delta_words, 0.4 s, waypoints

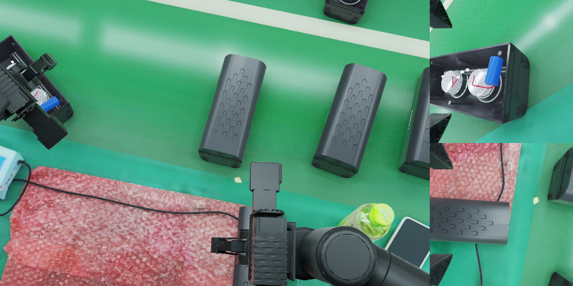R 77 883 114, -1 99 14, 100 2 -5, 108. L -389 907 457, -18 85 50, -76 20 -62, 108. Camera 985, 0 94 33, 100 0 0

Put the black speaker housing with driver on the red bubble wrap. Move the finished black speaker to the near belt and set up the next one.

R left 1 down 19 near 24 tipnear 2 cw 3 close 1 L tipaway 0 close 1
